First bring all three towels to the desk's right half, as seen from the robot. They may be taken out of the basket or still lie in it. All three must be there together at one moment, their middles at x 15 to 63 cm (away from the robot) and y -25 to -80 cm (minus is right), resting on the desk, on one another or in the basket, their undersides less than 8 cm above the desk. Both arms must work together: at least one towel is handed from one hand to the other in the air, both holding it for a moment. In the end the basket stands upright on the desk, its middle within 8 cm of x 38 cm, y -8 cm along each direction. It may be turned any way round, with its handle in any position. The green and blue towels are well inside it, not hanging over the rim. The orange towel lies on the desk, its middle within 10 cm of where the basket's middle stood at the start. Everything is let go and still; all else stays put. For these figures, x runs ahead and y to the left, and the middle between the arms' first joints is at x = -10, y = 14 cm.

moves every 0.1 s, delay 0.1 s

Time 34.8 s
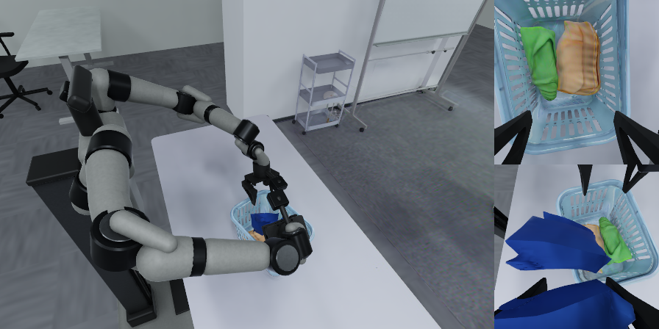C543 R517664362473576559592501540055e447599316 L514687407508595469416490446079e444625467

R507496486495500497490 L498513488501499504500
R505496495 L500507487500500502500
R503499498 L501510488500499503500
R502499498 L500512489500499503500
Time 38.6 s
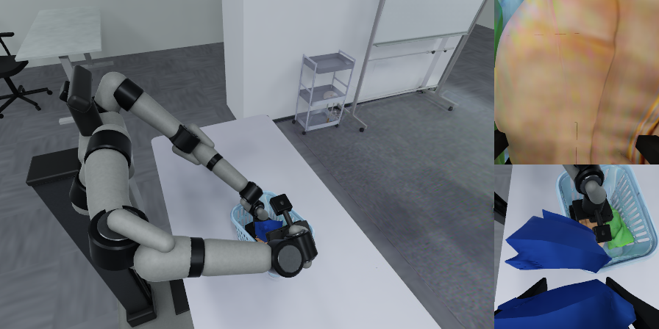C543 R520664356475581554591501540055e446598316 L512737395504597476419489442074e447642437

L494506502499499503494
L494505503500499503494
L494505503500498502494
L495505503500498502495
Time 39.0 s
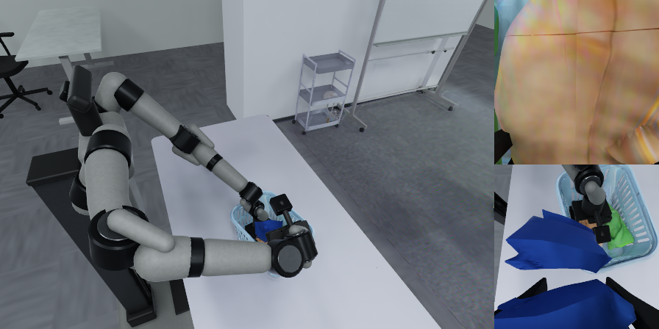C543 R520664356475581554591501540055e446598316 L512737394503597475419488443070e447642437

L496506505500498502495
L498484506501499501507
L500463507
L506449511
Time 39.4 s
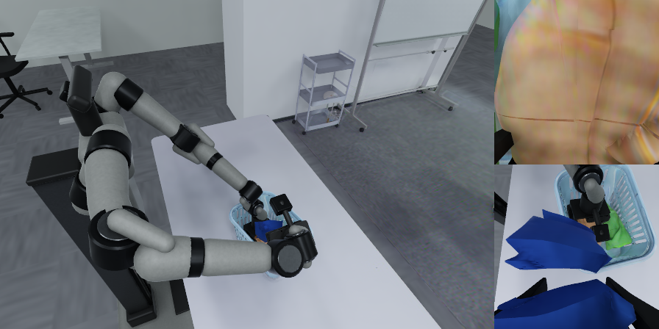C543 R520664356475581554591501540055e446598316 L510734394500596473420484442070e447642440

L511446513502499498500
L509446510
L509448513
L507447513
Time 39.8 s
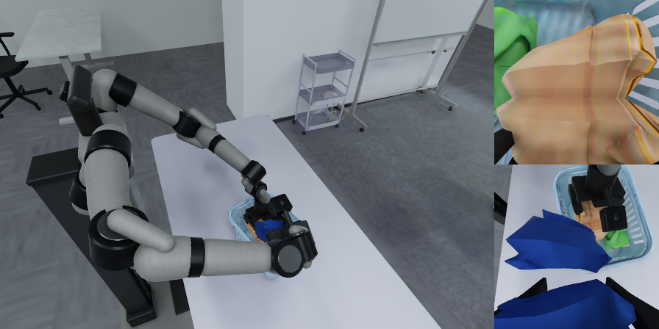C543 R520664356475581554591501540055e446598316 L512715396501596474419485443069e448634448

L504446512501501499500
L502447515500503498500
L501448519500504497500
L500448523500504496500
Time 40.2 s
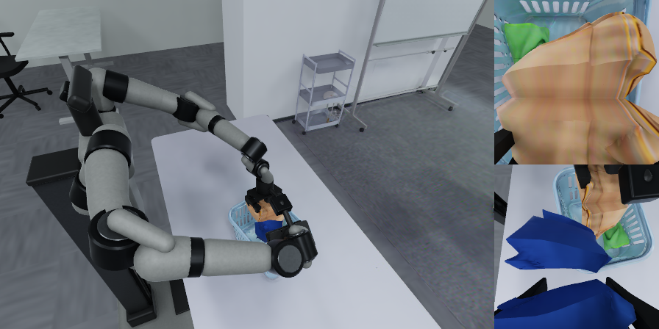C543 R520664356475581554591501540055e446598316 L513695399502596473418486445069e448623454

L500448523500504495500
L500468516500502497500
L501488508
L499499502
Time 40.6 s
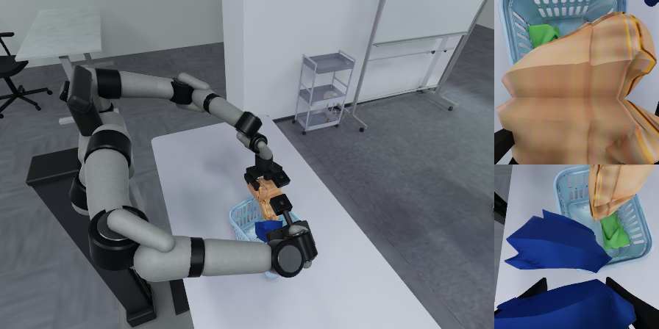C543 R520664356475581554591501540055e446598316 L514676406506596473414491450069e445612463

hold
hold
hold
hold
hold
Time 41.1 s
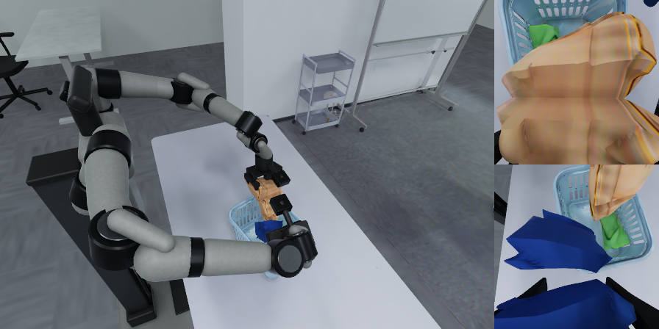C543 R520664356475581554591501540055e446598316 L514676406506596473414491450069e444612463

hold
R500500500500500500507 L497501514499501499500
L493501529498501497500
L493503541498500496500
L496504530
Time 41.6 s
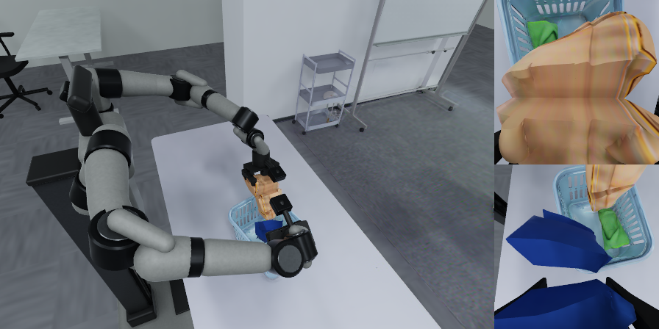C543 R520664356475581554591501540055e446598316 L511675412506595470413490452069e441612470

R498503514496497499500 L497503527500499497500
R496506528493495498500 L495501527499501496500
R494507539492492498500 L492502534498501495500
R495506529495494500500 L496504531499499497500
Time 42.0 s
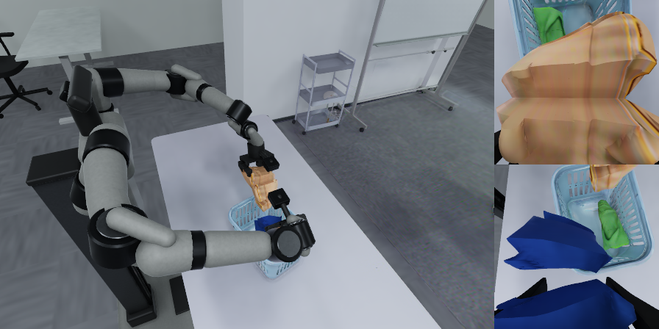C543 R519664360476584549591501542055e446598316 L509676420509594468412493454069e436612479

R496506527495495500500 L495505530499500497500
R495508530492495499500 L494502528498502496500
R493508539492493498500 L493502536499501496500
R495505530495494499500 L496504531500499497500
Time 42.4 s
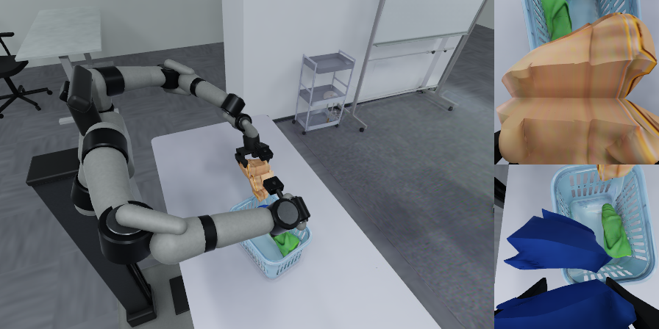C543 R517667373473589538587505549055e450599319 L506676433514592464411496455069e427611489

R496508526494494499500 L495508528500499497500
R494512529492494499500 L494511526498501496500
R491514537492492499500 L494514532498501496500
R493509528495493499500 L496512529
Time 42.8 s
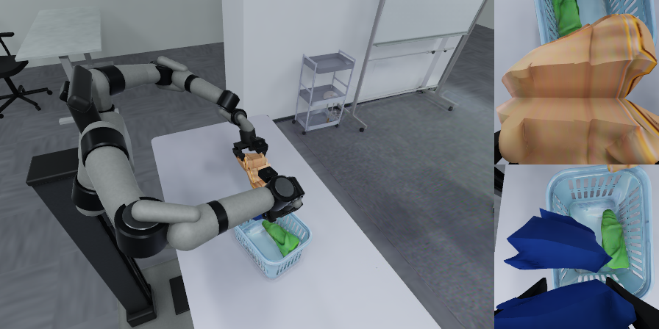C543 R516671384473592528583508555055e455600323 L504679444518591462411499455069e420611495

R495516519495496498500 L497517522
R494527515493497498500 L498523520
R491534520493496498500 L496529523
R493522517496497499500 L496521520
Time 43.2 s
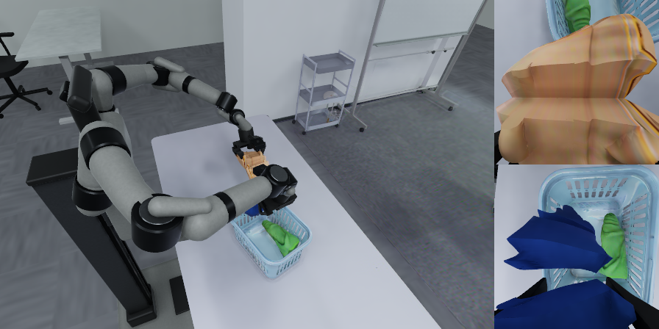C543 R514678392475595518580510559055e459603327 L504686453519590461411500455069e416613498

R494524511496498499500 L499521517
R494532508495498498500 L501525514
R491539511494496499500 L500532518
R491529509496497500500 L497525511
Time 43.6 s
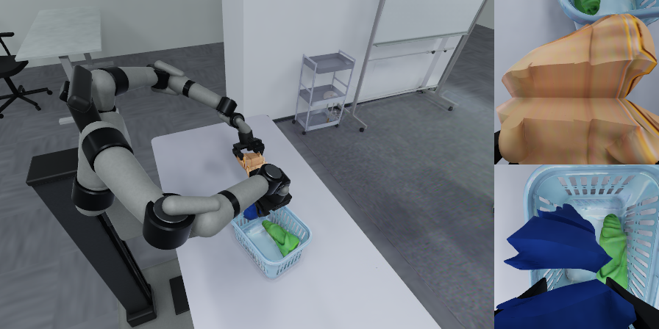C543 R514686395477597513579511560055e462606329 L504693460520590462411500454069e414617499

R496527507 L498523511
R499533503 L501526514
R497540504 L501531518
R495530503 L499523509
